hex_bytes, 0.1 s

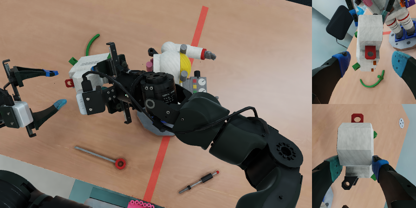R -121 665 274, -67 63 40, -17 -65 74, 37. L -207 665 254, 88 24 42, 17 66 -73, 55. Camera 912, 0 95 31, 100 0 0

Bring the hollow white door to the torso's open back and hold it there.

8047F48017FB7F97E7FFF8008008008008008006B0
